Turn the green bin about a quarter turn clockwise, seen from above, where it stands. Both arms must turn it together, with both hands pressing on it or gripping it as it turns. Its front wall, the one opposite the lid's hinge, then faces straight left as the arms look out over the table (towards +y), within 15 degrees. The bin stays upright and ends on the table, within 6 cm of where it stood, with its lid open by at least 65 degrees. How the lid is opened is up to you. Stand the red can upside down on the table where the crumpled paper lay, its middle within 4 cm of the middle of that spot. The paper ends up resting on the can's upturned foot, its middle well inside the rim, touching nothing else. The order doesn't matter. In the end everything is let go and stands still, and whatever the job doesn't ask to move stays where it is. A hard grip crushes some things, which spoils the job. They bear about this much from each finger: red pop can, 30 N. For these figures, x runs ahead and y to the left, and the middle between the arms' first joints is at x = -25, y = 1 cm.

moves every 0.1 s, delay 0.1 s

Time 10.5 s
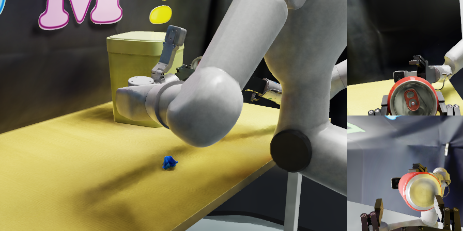C517 R536570574417461459469592476071e657557579 L520563555559488580581510442065e509554431

R496501494 L498496497504499497500
R497500496 L498497498502500498500
R497500495 L498497498502500497500
R496501495 L497496498504499497500
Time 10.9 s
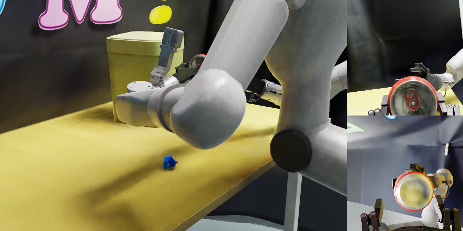C517 R535571572417461459469592476071e656558578 L519561554558483579581509442065e510555431

R496501495 L498497497504499497500
R498500497 L499499498
hold
hold
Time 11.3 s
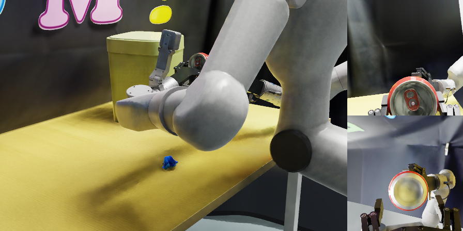C517 R534570571418461459468592476071e656559577 L518560553557479579582509443065e511555431

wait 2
R494498493
R488495487500500499500
R486492486
R487492489
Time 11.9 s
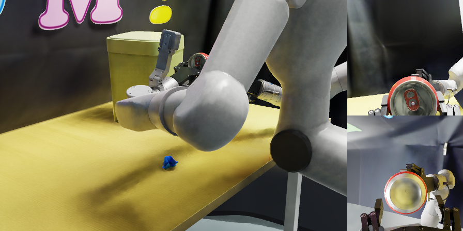C517 R530569567417463459470592476071e655560575 L518560553557479579582509443065e511555431

R488492492
R489493493
R490494495 Le494496500
R492495496 Le493495500
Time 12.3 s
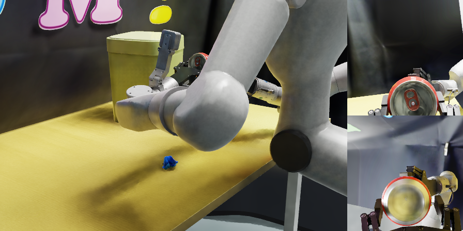C517 R526567564417462459470592476071e653562574 L518560553557478579582509444065e510555431

R495497498500499500495
R498498499500499500495
R500499500500500500490
R500499500500500500490
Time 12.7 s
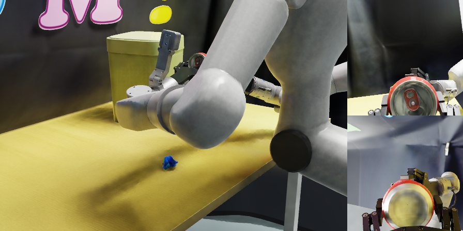C517 R524566564417462458470592476065e652563574 L518560553557479579582509443065e509554431

R500500500500500500490
R500500500500500500490
R500500500500500500495
R500500500500500500495
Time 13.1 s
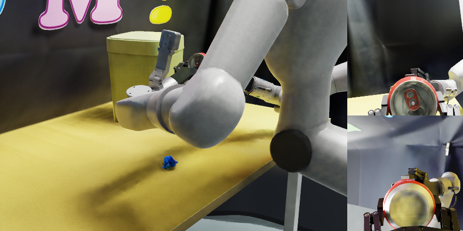C517 R524566564417462459470592476064e652563574 L518560553557479579582509443065e509554431

R500500500500500500495 L500500500500500500514
R500500500500500500505 L500500500500500500507
L500500500500500500505
hold
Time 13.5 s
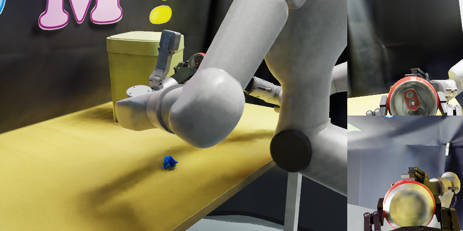C517 R524566564417462459470592476064e652563574 L518560553557479579582509443069e509554431

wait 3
L497500496
L495500492
R500501499501500500500 L488500483
R500501498502499500500 L483501477
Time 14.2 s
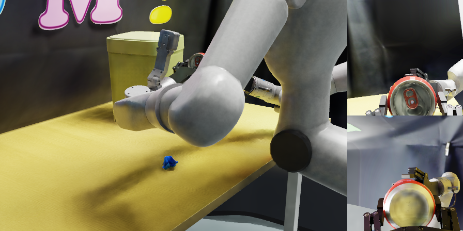C517 R524567563417462458470592477064e652563574 L516560550557478579582509443070e509552429

R498502493507498499500 L479504472498500501500
R496504487511497498500 L478506471497499501500
R497502490508498499500 L485505481
R496503487511497499500 L490512488494498503500
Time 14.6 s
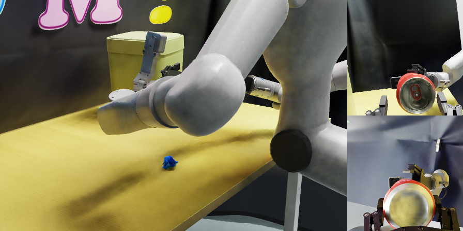C517 R524568560418469452472595485065e652562576 L509561540557480580582509444070e507545424

R494506481517495498500 L490519489490498505500e491477489
R493506479519494498500 L490525490486497506500e490472487
R493506480519494498500 L494527492484497507500
R493506480519494498500 L495527492484496507500
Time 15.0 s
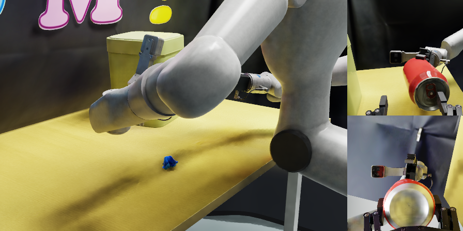C517 R521572552421486440477597508065e650562579 L505570537554500584584506446070e505537420

R493505480519494498500 L495528491484496507500
R494505479519494498500e491504505 L495528491484496506500
R495504475518493499500e489505503 L495525492484496506500
R496502473517492499500 L494524491485496506500
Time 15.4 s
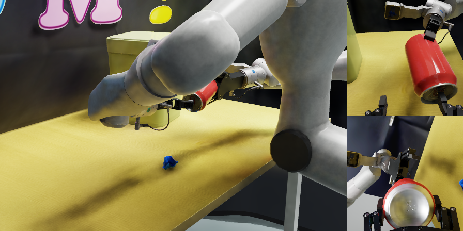C517 R518577547424509435481591536065e647563582 L501583532547526584587502451071e503529416

R496501472517491498500 L495523491485497506500
R496500472517492498500 L495523491485497506500
R495500473516492499500 L494521491486496507500
R496503477516492499500 L494519490487496507500
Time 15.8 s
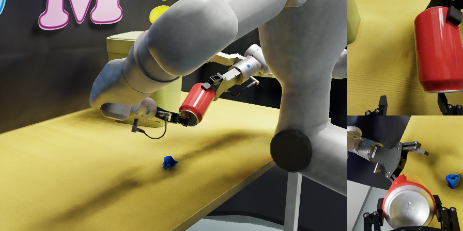C517 R516580538432530434480580556065e641565584 L497594527538550578590500456071e502522415

R496503481515493499500 L496517489488497505500
R496500487511496499500 L497512492491498503500
R496500491509497500500e485500512 L497511493493499503500
R496501492508497500500e486498516 L496511493493499503500
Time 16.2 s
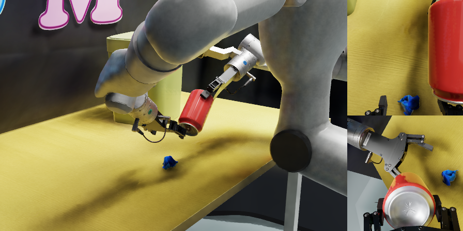C517 R515582532437543435478570568065e634568586 L495600524532562571591500459071e501519414

R497502494508497500500 L497510494493498503500
R497500495507498500500 L497507495495499503500
R498500495505498500500 L499505496496500502500
R498499496503499500500e491495515 L499504497497499501500
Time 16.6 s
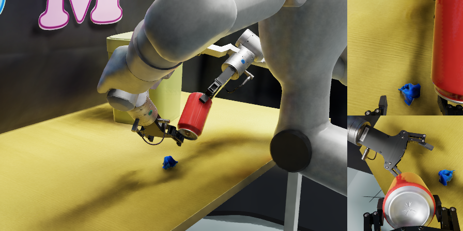C517 R514583530439550438476563574065e630567589 L494604521528569566592500461071e501518414

R498500497503499500500e491493519 L499504497497499501500
R499502500505498500500 L499505496497499501500
R498501498505499500500 L499505496497499501500
R498500497504499500500 L499505497497500501500
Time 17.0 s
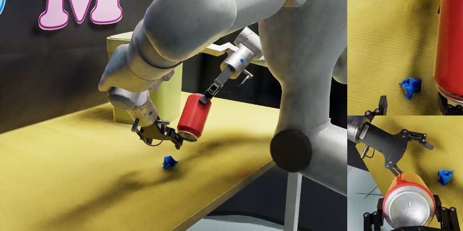C517 R513584530440554440476559577065e627566593 L493605520526572564593500462071e501518414

R499498496e494496510 L500503498
Re496495511
R500501502
hold
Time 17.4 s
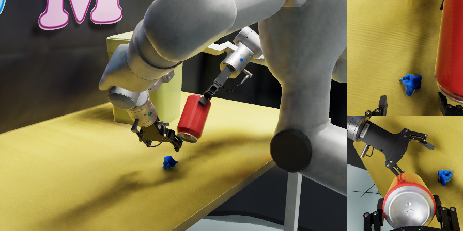C517 R513584529441554440475558577065e626565595 L493606520526573563592500462071e501519414

hold
L503507505500500500494
L505515510500500500494
L507522516500499499488
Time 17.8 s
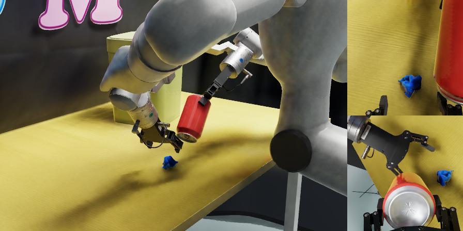C517 R513584529441554440475558577065e626565596 L494609521526573563592501462066e502523415

Re497494511 L508526519500499499490
Re497492513 L507523516501500499493
R499501503 L504518511
L501513506
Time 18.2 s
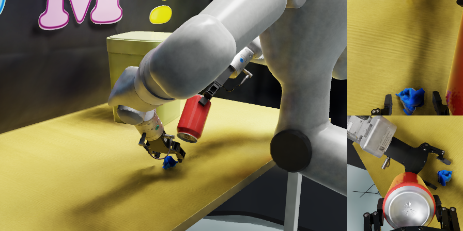C517 R513584529441554440475558577065e625564598 L496618527526573563592500462057e503533419

L501509504
L500504502500499500494
Re498496507 L500501501500499500494
Re499496506 L500500500500500500488
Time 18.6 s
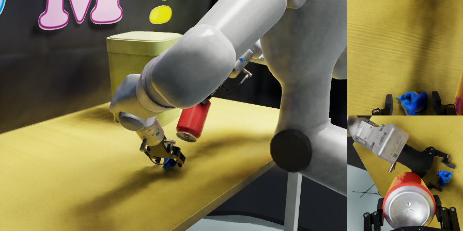C517 R513584529441554440475558577065e625564598 L496620528526573563593500462054e503536420

L501500500500500500488
L500500500500500500488
L500500500500500500488
L500500500500500500488
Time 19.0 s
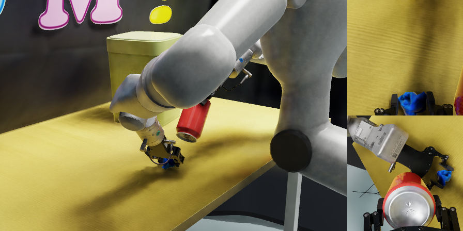C517 R513584529441554440475558577065e625563599 L496620528526573563593500463039e503536420

L500500500500500500488
L500500500500500500488
L500500500500500500488
L500500500500500500494
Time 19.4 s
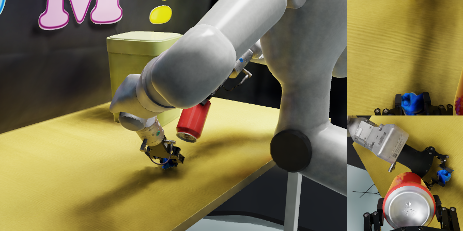C517 R513584529441554440475558577065e625563599 L496620528526573563593500463030e503536420

L500500500500500500494
L500496500500500500494
R499501499501500499500 L500491500500500500504
R494504499507498499500 L497482494
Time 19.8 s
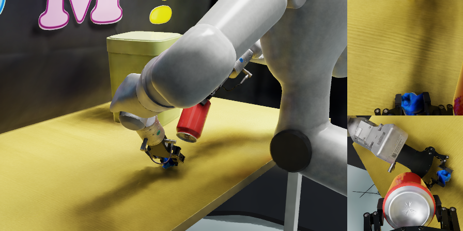C517 R513584529441555441476558578065e622563600 L497619528526573563593500463030e503534419

R489505497511496499500e471502504 L495475489
R484504496514495499500e460500505 L491473481
R482505496516495499500 L490473477
R486503496512496499500 L493481483
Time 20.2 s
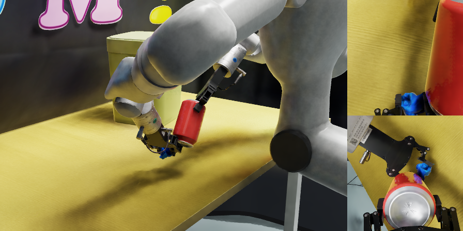C517 R508588529446568450473543586065e611563600 L493609521526573563593499463030e502523415

R488503495511496499500e465493506 L494480485
R486508496514495498500e458488508 L494474482
R487506499513496499500 L494477486
R484508503514497499500 L500476487
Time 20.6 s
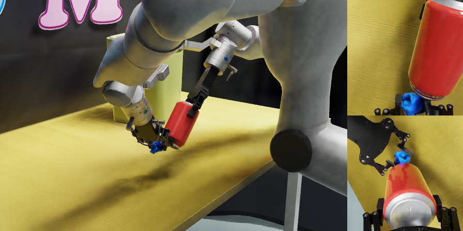C517 R504589527450576458468529590066e597561601 L488602513523575562593500464030e501507413

R485509500515496498500e462486501 L501473486502502499500
R485509502513498499500e464481506 L503476488502503499500
R483506507512499501504 L509480492502503497500
R489503500509497500500 L500486489
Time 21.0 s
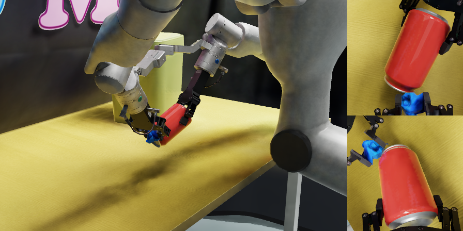C517 R500593527454583469466516593068e586557601 L488594509525573563593500463030e500495414

R492501496508497499500e474482503 L495489488
R493501497506498499500e475477507 L496491490e501480505
R491499501506498501500 L496492492e501483505
R494499501504499501500 L497495494
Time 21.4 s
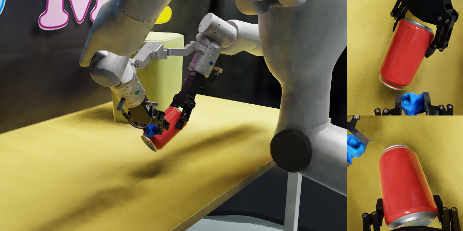C517 R496594527456587477463506593067e576550602 L487589504526573563593499462030e501487415

R497500498503499500500e486482505 L498496495
R498501498503498499500e483477508 L498496495
R495499501504498501500 L497495495
R495499500503499501500 L497495495
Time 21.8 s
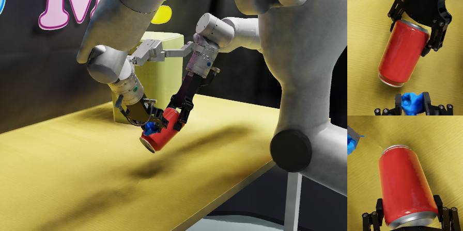C517 R496595526457588479462503592067e572545604 L486588503526573563593499462030e501484416

R497501499503499500500e487483502 L497496495
R498500499e489484503 L497498497e504501497
R497498501 L498499498e503503496
hold
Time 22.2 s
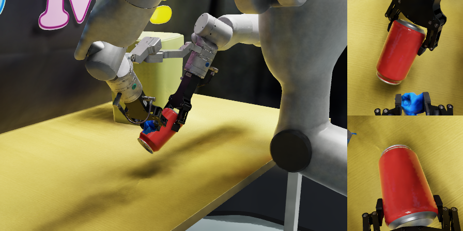C517 R495595526457588481461500592067e568540604 L486587501526573563593499462030e502482416

hold
hold
hold
R500499501500497500500
R500499502501495501500
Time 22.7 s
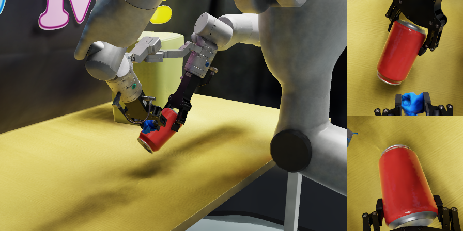C517 R495595526457588481460500592067e568540604 L486586501526573563593500462030e503482416

R499498507503490503500
R500498507504485503500e498473516
R500498510504483503500e497464519
R497495514505482505500
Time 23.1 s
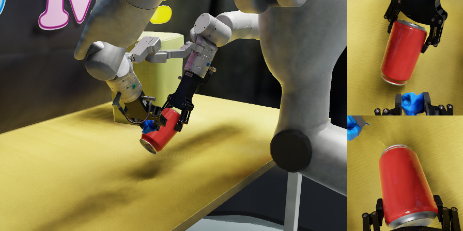C517 R495594527458587475442495582067e568533609 L486586501526573563593500462030e503483416

R498496514506482505500
R500497512505483504500 Le503505496
R499496511505483505500e498461510 Le503505495
R498496512505482505500e498460509 L499499502
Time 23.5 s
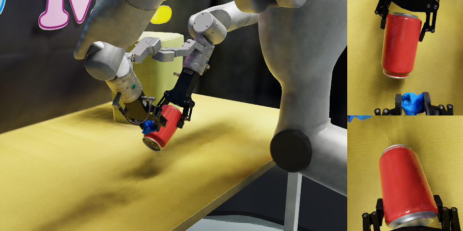C517 R495594530459586469424487564067e568520614 L486586501526573563593500462030e503483415

R498495513506482506500
R498496513505483506500
R499497511505482505500
R499497511505482505500
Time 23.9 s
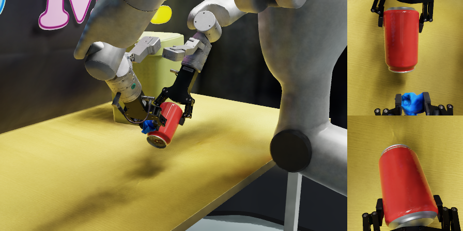C517 R495592534462585464411477540067e568508616 L485586502526573563593500462030e503484415

R498496511505483506500
R498497510505483506500
R498497510504483506500
R499497510504483506500e504493503
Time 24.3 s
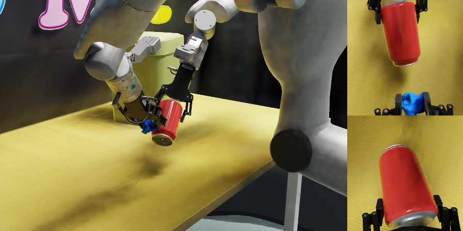C517 R494591537464584459407467514067e568501616 L485586501526573563593500462030e504484415

R499498510505483506500e504495503
R499498508504484506500 Le503504496
R499498507504484507500 Le503505496
R499499507505483507500
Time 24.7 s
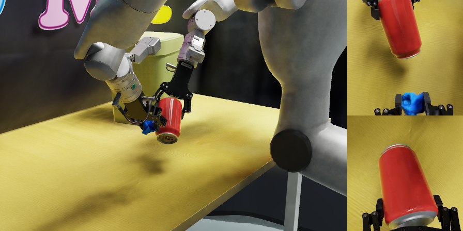C517 R494590539467583455410458488067e569498617 L485586501526573563593500462030e504485414

R499499507505483507500
R499499506505484507500
R499499505505484507500
R500500504505484507500e501500501
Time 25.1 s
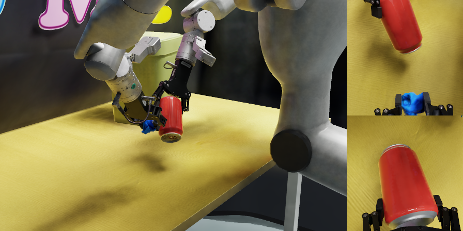C517 R494590541469583454419451467067e569496616 L485586502526573563593500462030e504485414

R499500503505484508500e501502501
R499500501505485508500
R499500500506485508500
R500501500506485508500
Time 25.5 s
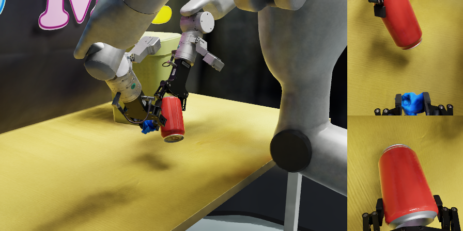C517 R494590542470583453438446443067e569495616 L485586501526573563593500462030e504485414

R499501498506486509500
R500502498507486509500
R501502494508486509500
R501502493509486509500e495500496
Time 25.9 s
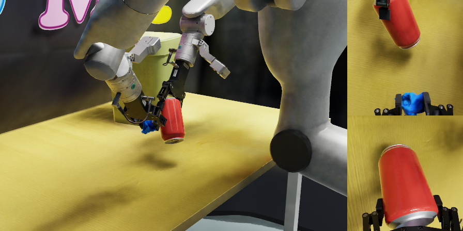C517 R493591542468584456459446427067e567493614 L485586501526573563593500462030e504485414

R501503490510487509500e493501495
R500504488510488508500
R501506484511488508500 Le503504497
R501506484513489508500 Le503504497
